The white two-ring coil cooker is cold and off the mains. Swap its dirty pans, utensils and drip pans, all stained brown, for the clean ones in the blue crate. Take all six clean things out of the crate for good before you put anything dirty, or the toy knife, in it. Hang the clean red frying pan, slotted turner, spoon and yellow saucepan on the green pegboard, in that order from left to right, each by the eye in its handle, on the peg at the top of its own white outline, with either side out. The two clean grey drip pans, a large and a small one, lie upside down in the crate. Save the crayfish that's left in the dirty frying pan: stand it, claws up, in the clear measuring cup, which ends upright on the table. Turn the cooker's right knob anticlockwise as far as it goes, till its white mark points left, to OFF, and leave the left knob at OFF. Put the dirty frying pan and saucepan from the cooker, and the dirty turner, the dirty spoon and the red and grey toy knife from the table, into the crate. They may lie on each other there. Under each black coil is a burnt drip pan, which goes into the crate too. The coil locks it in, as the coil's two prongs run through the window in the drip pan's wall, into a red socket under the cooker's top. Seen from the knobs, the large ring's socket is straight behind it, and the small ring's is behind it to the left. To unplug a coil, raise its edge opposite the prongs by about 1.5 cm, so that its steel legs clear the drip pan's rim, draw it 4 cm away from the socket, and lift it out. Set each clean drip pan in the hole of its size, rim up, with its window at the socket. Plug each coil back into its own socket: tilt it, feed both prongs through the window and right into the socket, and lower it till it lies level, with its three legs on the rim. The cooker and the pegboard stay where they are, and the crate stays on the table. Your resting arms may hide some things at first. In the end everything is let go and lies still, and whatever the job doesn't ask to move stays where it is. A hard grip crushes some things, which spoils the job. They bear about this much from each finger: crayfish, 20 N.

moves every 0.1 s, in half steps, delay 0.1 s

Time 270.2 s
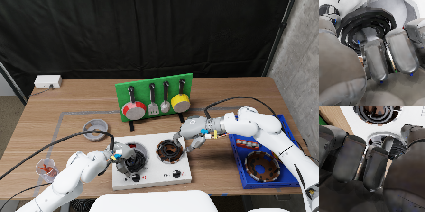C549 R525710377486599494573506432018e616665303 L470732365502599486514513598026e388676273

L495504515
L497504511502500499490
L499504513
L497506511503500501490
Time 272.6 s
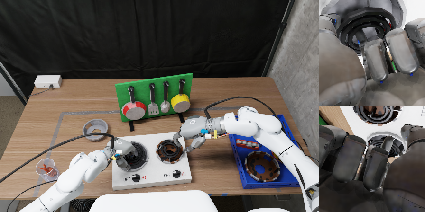C549 R525710377486599494573506432018e616665303 L469737375501600499514501599026e390679274

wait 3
L499502498500500500519
L500502500500500500519
L500502500500500500515
hold
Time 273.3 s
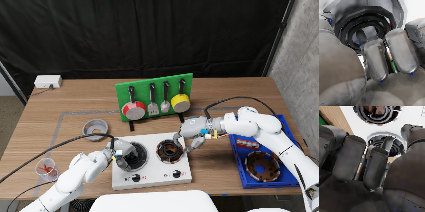C549 R525710377486599494573506432018e616665303 L469737375501600499514501599040e390678274

hold
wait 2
L500490500
L499480498
L491462489
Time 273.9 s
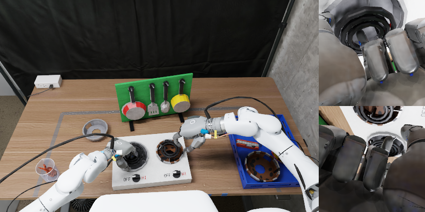C549 R525710377486599494573506432018e616665303 L469736374501600498514501599041e389677273

L484454482
L471456469
L463458457
L461464453
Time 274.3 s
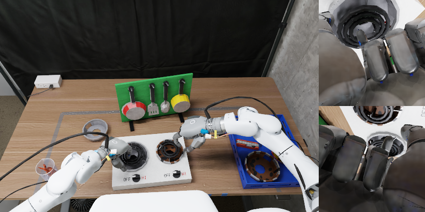C549 R525710377486599494573506432018e616665303 L464727368501600499514501599041e384670268

L463468452
L470476464
L479484473
L491492486e502500477
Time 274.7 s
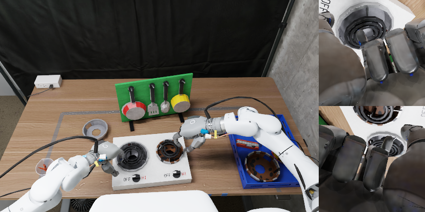C549 R525710377486599494573506432018e616665303 L458723361501600499514501599041e380662261

L499496494e505508490
L502496499
hold
hold
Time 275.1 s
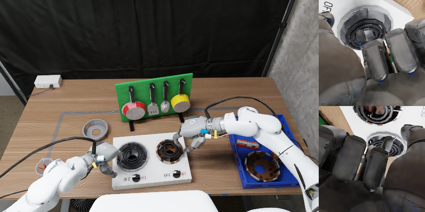C549 R525710377486599494573506432018e616665303 L458722361501600499514501599041e380662259

hold
R504486510498500501500 L516498507499504498490
R508470521497498502500 L529500512499508498490
R517440546495498503500 L555504527500516496500
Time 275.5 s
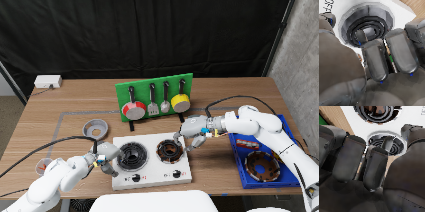C549 R525708379485598492573506432018e615664307 L461722362501600498517501599033e381664263

R523418563492498503500 L578504538500524493500
R531400580494498501500 L594502548502532496500
R532394584497496502500 L600500553503536498500
R530392585 L597496553504536502500
